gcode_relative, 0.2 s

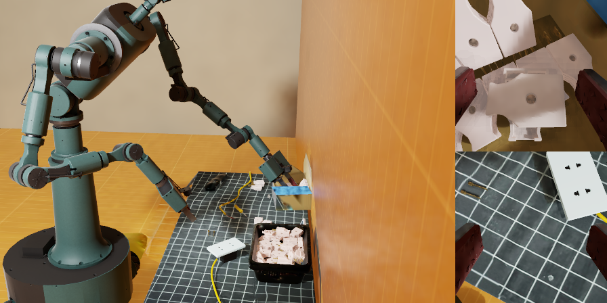R 298 -285 149, 52 24 -82, 42 -91 0, 60. L 629 137 70, 64 -23 -73, -34 -94 0, 57. Camera 579 -1773 910, -10 93 -34, 99 11 0

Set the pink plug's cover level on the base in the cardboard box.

T1 G91 G1 X0.0 Y0.0 Z0.0 A0.0 B0.0 C0.0 S59.3
T2 G91 G1 X-2.8 Y1.3 Z18.3 A-0.1 B0.0 C0.1 S56.7
